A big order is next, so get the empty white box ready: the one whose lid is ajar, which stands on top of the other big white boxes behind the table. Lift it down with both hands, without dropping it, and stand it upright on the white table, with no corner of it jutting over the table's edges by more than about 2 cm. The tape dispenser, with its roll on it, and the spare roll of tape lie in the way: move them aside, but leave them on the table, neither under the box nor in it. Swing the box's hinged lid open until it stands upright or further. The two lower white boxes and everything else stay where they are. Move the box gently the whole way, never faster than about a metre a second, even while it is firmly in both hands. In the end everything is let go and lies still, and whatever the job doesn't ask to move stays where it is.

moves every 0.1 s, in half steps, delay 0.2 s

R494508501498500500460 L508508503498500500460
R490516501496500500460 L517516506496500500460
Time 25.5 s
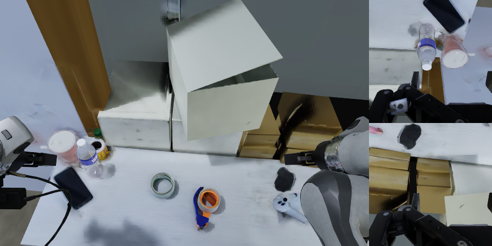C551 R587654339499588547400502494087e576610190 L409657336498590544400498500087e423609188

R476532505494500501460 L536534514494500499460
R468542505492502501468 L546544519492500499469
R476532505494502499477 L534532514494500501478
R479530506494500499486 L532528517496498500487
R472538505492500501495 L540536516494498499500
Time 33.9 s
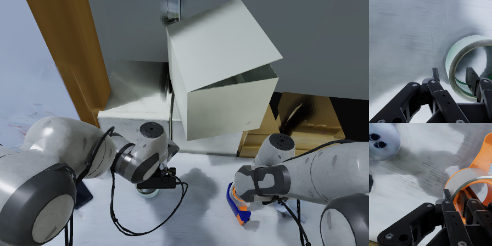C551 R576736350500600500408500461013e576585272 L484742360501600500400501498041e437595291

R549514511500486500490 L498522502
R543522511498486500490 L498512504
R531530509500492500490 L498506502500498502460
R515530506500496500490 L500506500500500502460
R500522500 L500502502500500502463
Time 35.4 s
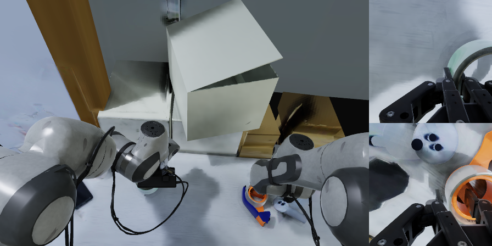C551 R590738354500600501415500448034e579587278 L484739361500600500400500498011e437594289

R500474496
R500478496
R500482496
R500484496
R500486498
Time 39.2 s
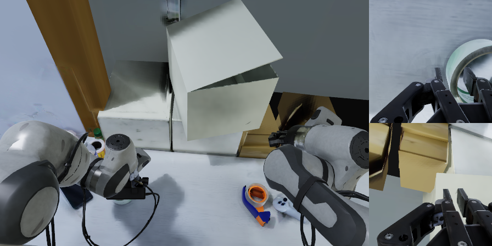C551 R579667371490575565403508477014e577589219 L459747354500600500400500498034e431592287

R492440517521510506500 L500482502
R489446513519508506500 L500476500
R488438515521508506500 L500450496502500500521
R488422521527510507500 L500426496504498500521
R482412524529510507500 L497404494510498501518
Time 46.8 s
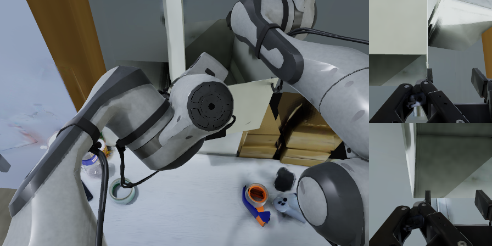C551 R551621446485578560404502474060e573591289 L501626374486566574402504478055e446589225

R522508520493504495500 L521496506
R527518531491504495500 L525496507
R519516530494502497500 L517496508
R514506519496502496500 L513498507
R513502511 L511498505
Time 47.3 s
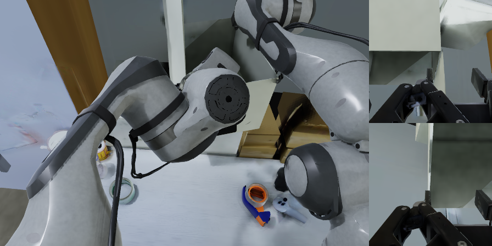C551 R557627455489583555403502476060e574600302 L507624376486566574403504478055e448588230

R509504511496502496500 L510498503
R509504509 L508498503
R509502509 L508500503
R511504509498502496500 L508500503
R511506509 L508498503
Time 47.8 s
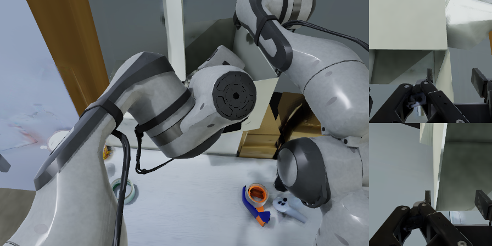C551 R559628458490584553403503477060e574604307 L509624377486566574403504478055e448588232

R507502507 L506498501
hold
R502496500
hold
hold
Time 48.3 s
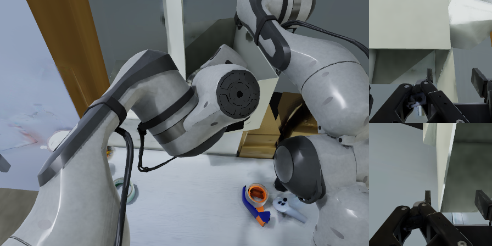C551 R561629460491585552403504478060e574607309 L510624378486566574403504478055e448588233

hold
hold
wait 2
R500504500 L499504506
R500508500 L500510514
R500516500 L497520530
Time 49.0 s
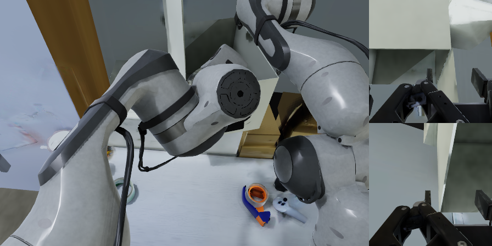C551 R561629459492585552403504478060e574607309 L510624378486566574403504478055e448588234

R500520500 L497526543
R500524500 L497530547
R500520500 L499528542
R500514500 L501518528
R502512498 L500516522502502498500
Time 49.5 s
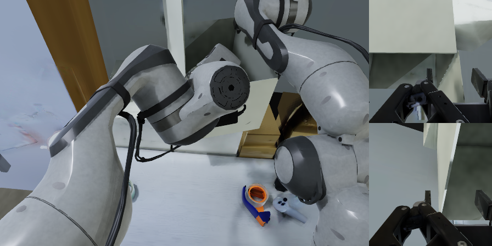C551 R561634460492585552403505478060e574606309 L508630387486567573403504478055e448587241

R502512498 L500514518
R500512498 L498518518
R500510498 L500514516
R500510498502500500500 L501512512
R500512498 L501512508
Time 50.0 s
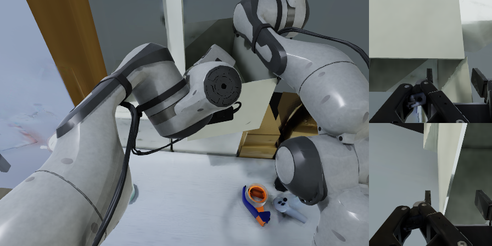C551 R561637460492585552403505478060e574605308 L508634392487566574402505478055e448586247

R500514498 L501514506
R500510498 L500512504
R502506500 L500510502
R502504498 L500506502
R500504498502500500460 L500506502500500500460
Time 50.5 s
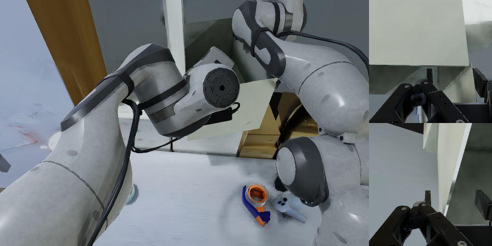C551 R561640460492585552403505478060e574605307 L508637394487566574402505478055e448586249

R500504498502500500460 L502506502500500500460
R500502498500500500460 L502504500500500500460
R500500498500500500460 L502502500500500500460
R500500498500500500461 L502502498500502500466
R500500500500500500470 L504502498500502500476
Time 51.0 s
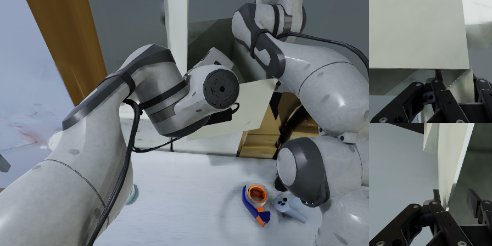C551 R561641460493585553403505478030e574604307 L508638394487566574403505478025e448586250

R496500498500500500479 L506502499500502498478
R494500499500500500483 L504502500500502498478
R494500499500500500483 L504500500500502498478
R494500499500500502483 L506500499
R494500499 L506500499
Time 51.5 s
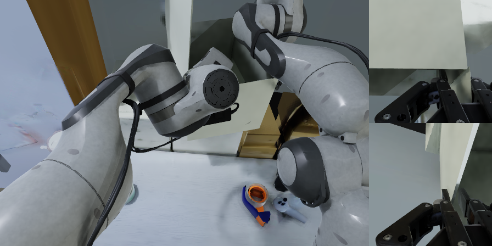C551 R562641460493585553403506478017e574604307 L507638394487566574403505478022e447586250

R494500499 L506500499
R494500499 L506500499
R494500499 L506500499
R494500499 L506500499
R494500499 L506500499
R494500499 L506500499
R494500499 L506500499
R494500499 L506500499
R494500499 L506500499
R494500499 L506500499
R498494496 L504494498
R502488496 L504488496
R503472494 L503472492502502500490
R503458490 L505456489502500502490
R503444490502500504490 L503444490502500504490
R503442490505500506490 L501444492
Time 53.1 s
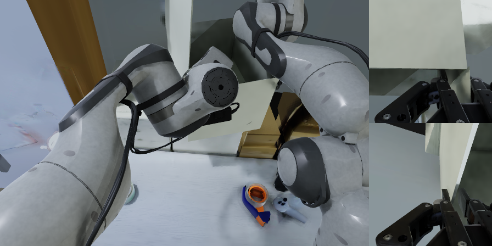C551 R562639459493585552403506478017e574604307 L508636393487567573403505478022e447586249

R503456492 L499460494
R502466496 L500472496502500502490
R500478498 L498482500
R500482500 L498486502
R502484500 L498488502
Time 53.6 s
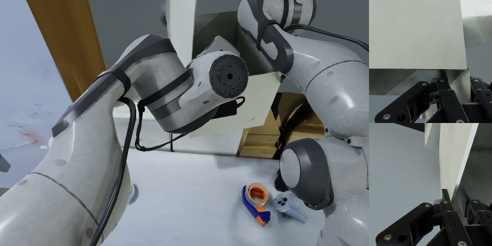C551 R562632457492584553402504478017e574602305 L509628391486566574403504478022e448586246

R502484500 L498488502
R502484502 L498488502
R502484502 L498488502
R502488500 L498492502
R500494500
hold
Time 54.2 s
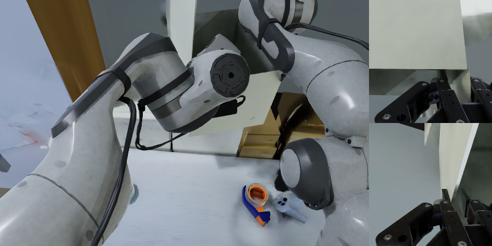C551 R562630457491584553402504478017e575602305 L509627391486566574402504478022e448586246

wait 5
R503500492500502500490 L494500499500502500490
R504500485500506500490 L490500497500506500490
R507500467500512500490 L477502492500512500490
R509502455500518498490 L471504489500518500490
R509502439500524498490 L461504488500524498490
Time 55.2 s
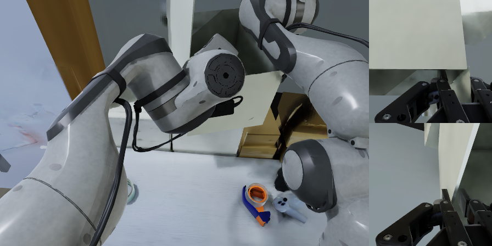C551 R563629455493584554402503482017e574599300 L506626391489565575402503483022e446586243

R511502430502526498490 L458504486500526498490
R507502451502518500490 L473504489500518498490
R507504451502518498490 L475504491500516498490
R508504443500522498490 L473502493500522500490
R506500445502520498490 L471504493500522498490
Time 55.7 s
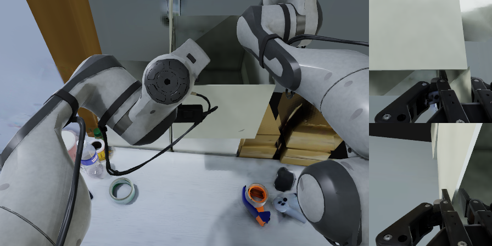C551 R565629440503584554400503501017e573590285 L497626389503565576400503501022e440585235

R504498443502518498490 L475504493500520498490
R508504441502524500490 L477502492500524498490
R504502447502522498490 L477502494500522498490
R504500445502520498490 L479504496500520498490
R506502441500522498490 L481502496498522498490
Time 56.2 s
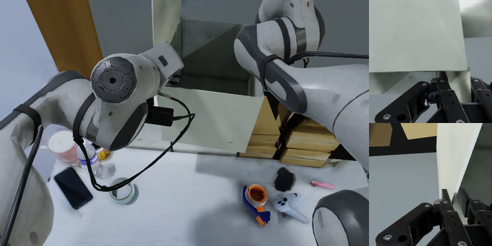C551 R566629426513584553402503520018e573585273 L489626388517564575402502520022e432584233

R504500445502520498490 L481504496498522498490
R502498445502520498490 L484504498498522498490
R502500441502522498490 L484504500500524498490
R502498445502520496490 L488506499500520498490
R500498446502520496490 L490504499500520498490
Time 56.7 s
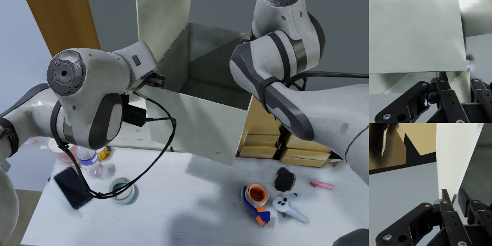C551 R565629409524584549408502540018e573583260 L482626388532564570408502540022e422583235

R500500442502524498490 L490502499498524498490
R498498444502522498490 L490502499498522498490
R498496446504520498490 L494500499498522498490
R500496444502522498490 L496500500500524498490
R498498446502520498490 L496504502498522498490
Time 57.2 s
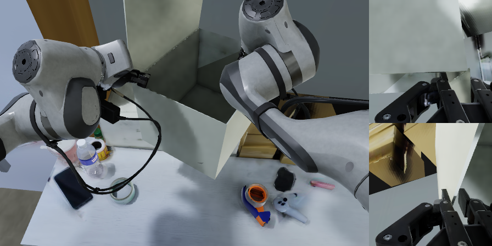C551 R563629394533583544417502556018e572582248 L477626389544564563417502556022e414583238

R496496448502520498490 L498502502498522498490
R496496444502522498490 L500500504500524500490
R496496446502520496490 L500502502498522498490
R494494448502520496490 L502500502498520498490
R494496444502524496490 L505502506498524498490
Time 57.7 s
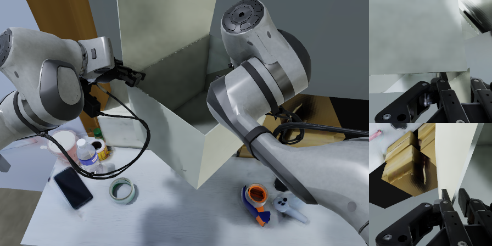C551 R559629377541583537430502571018e572583240 L474627389556564553430502572022e409584242

R492496449502522498490 L505500506500522498490
R490494449502520498490 L504498504500522498490
R490496445502522498490 L508500503500524500490
R490496447502520498490 L508502503498522500490
R491494451502520498490 L510500503498520498490
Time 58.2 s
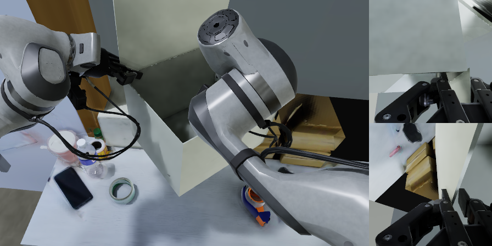C551 R554630364547583530444502583018e570584234 L473627390564563543444501583022e408584246

R488494447500524498490 L512498503498522498490
R487494451500522496490 L510500503498522498490
R485494453502520498490 L513496505498522498490
R486494447502522498490 L518496502500524498490
R489494451500520498490 L518498500498522498490
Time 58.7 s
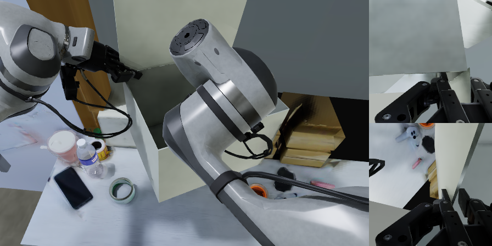C551 R548630348552583520462501593018e568585230 L474627391571564529462501592022e411583254

R483490456500520496490 L516496500498520498490
R481494452502524496490 L518496500500524500490
R483494456500522496490 L518500500498522500490
R481492458500520498490 L520498498498520498490
R479492452500524498490 L522496498500524498490
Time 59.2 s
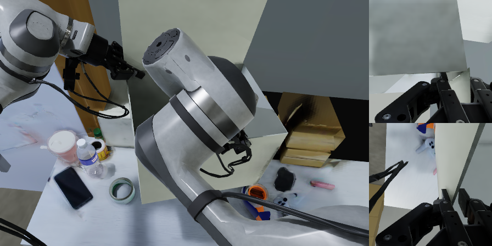C551 R541630335555583510480501598018e566586229 L476627391575564515480500598022e417584261

R479492458502522498490 L520498496500520498490
R480500460500520496490 L520504496498520498490
R479506456500524496490 L523510493498522498490
R486504467500518498490 L519510494498516498490
R496516478500510498490 L515520492498510500490
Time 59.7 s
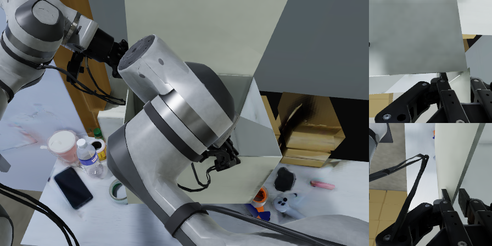C551 R532632321556583499501501600018e564586229 L481628390577564499501500600022e424585269

R495534474502512498490 L515534488500510498490
R497558470500510496490 L516562482498510498490
R506564485 L513570489
R512550497502502498490 L507550493
R510550495 L507550493
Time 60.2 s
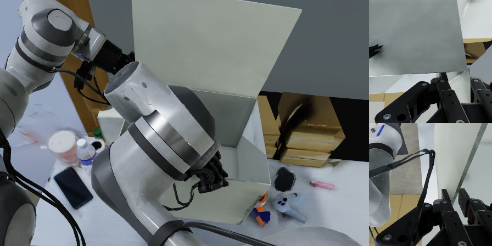C551 R529643315556583494508502600018e562587227 L482640387576564493509501600022e428586273

R510554495 L509556493
R512560497 L508564495
R512562499 L510564497
R510560501 L510562499
R510562501 L508566499
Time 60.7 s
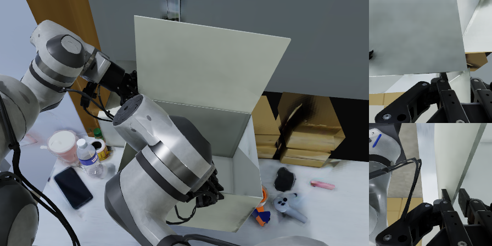C551 R528658314555583494508501600018e562588225 L482654386576564493509500600022e429587274

R508562501 L506568499
R508562503 L506566499
R508560503 L506564499
R510560503 L508564501
R508562501 L508566501
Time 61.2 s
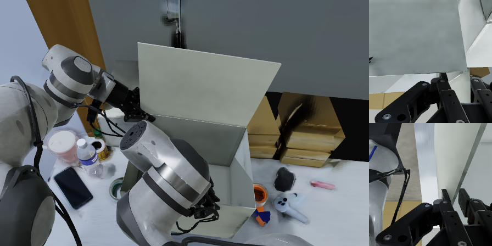C551 R529676314555583495508501600018e561587227 L482672386576564493509500600022e433588278

R508544501 L506548499
R508536503 L506540499
R508532503 L506536501
R508534503 L506540499
R512530503 L508534499
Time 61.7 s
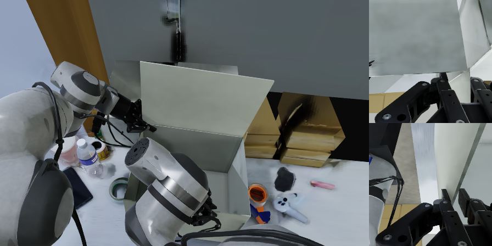C551 R528690314555583495509500600018e560586232 L482686386577564493509499600022e437591283

R512512503 L510512501
R510510501 L508512499
R510510501500500498533 L508514499498500500533
R510512501500500498533 L506516499498500500533
R510512503500500498532 L506516499498500500533
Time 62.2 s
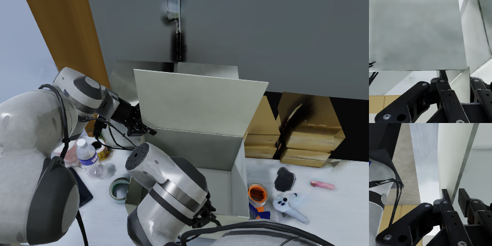C551 R529693314555583495509500600018e559586234 L483689386577563493509500600022e438592285

R506506503500500498524 L506514499498500500525
R504482502498500498516 L505490491496502500516
R504460502498500498507 L501466492496502500508
R506444501 L501448492
R508448497 L501452490
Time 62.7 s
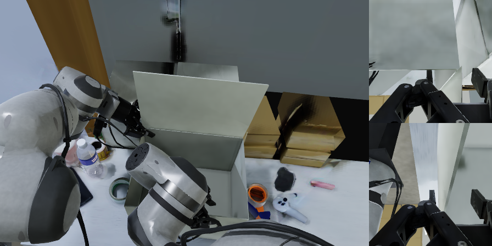C551 R529690314556583495509500600050e559586233 L482686388577564494509499600055e437592284

R508474497 L505482489
R506496499 L509502489
R506508501 L509512489
R506508501 L509508491
R506506501 L509508491
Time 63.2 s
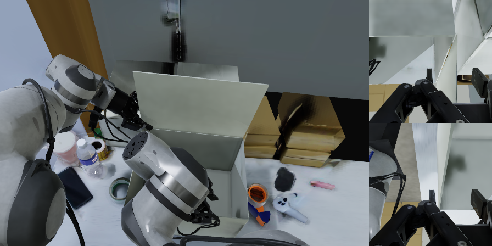C551 R529682314556583494509501600050e560587229 L481679388577564494509499600055e434590281

R506506501 L509508491
R504504504 L506506495
hold
hold
hold
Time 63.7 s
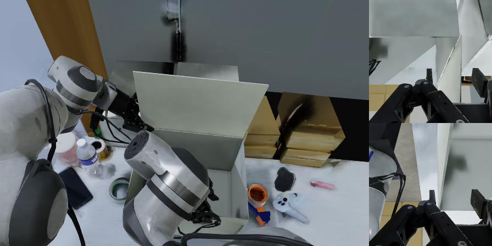C551 R530683314556583494509501600050e560587229 L482680387577564493510500600055e434590281

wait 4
R504492500 L500484502500496500500
R508484499 L500468502500492500500
R514472499 L500444502500486500500
R518466498 L500436502500482502500
R518468498 L500436502500484502500
R522470498 L503438506500484502500
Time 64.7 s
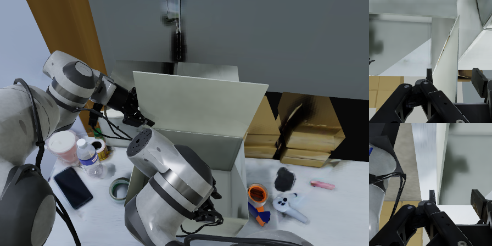C551 R532679314556582494509501600050e561587226 L482670388577563499500501600056e431588276

R526472497 L501438512500482500500
R528470499 L503434514500480500500
R516484498 L500462504500490502500
R524482497 L502468516502490502500
R538476498 L504458536500484500500
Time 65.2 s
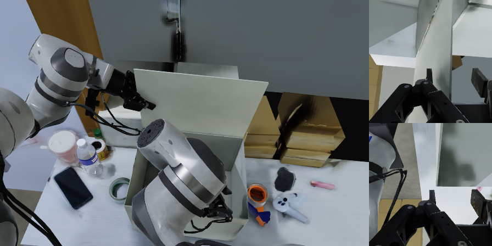C551 R538672315556583494509501600050e563589221 L483654391577563511486501599056e425585268

R534476498 L505460530500488500500
R532476497 L504472536500490502500
R540474498 L503478550500486502500
R552464498 L490464557500486500500
R550466499 L477462545500490500500
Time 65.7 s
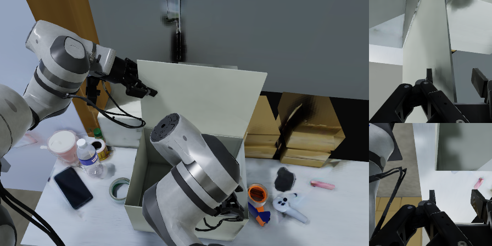C551 R547666315556582494509501600050e564591216 L483645401574564520474501596056e425585269

R544470497 L452460525500492500500
R542472499 L445458510
R532478499 L452470499500498500500
R526482497 L461470492
R522486498 L473472489
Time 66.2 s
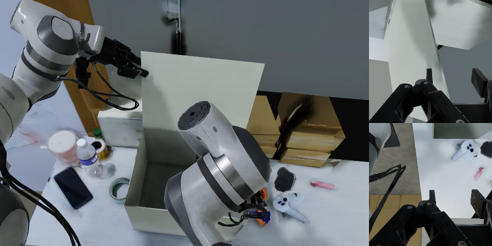C551 R557659315556583494509501600050e566594211 L474636407573563525468501595056e426586271

R520486498 L473470489
R516488498 L473478491
R514490497 L481484492
R510492497 L489488493500498500500
R508494497 L489488493
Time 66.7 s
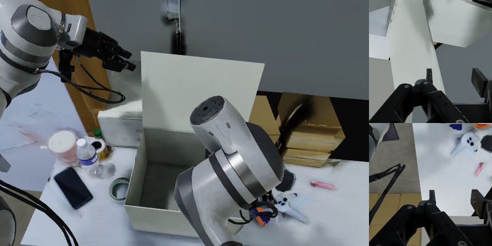C551 R562656315556583494509501600050e566595209 L467629406573563525467501594056e423585269

R508494497 L489490493
R510494497 L489492493
R508494497 L489490493
R508494497 L489490493
R506494497 L491492493
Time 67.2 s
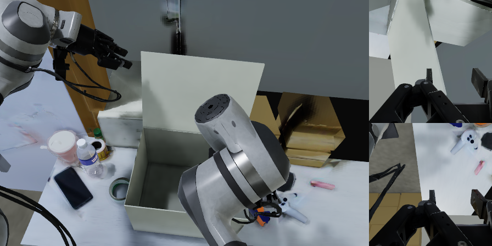C551 R564655315556583494509501600050e566595208 L465626405573563526466501594056e422585268

R504496498 L496498496
R502498498
hold
hold
hold
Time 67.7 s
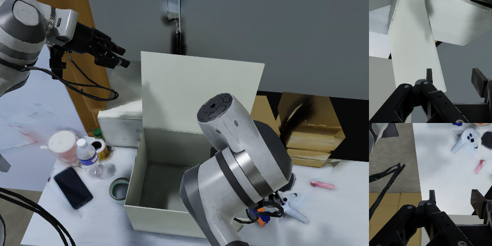C551 R565655315556583494509501600050e566595208 L464625404573563526466501594056e421584267

hold
hold
hold
hold
hold
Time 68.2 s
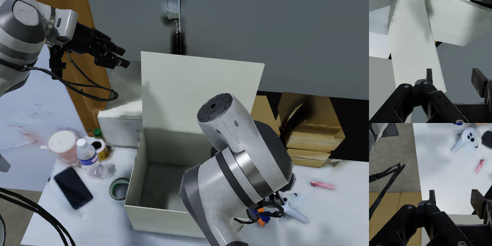C551 R565654315556582494509501600050e566596207 L463625404573563526466501594056e421584267

hold
hold
hold
hold
hold
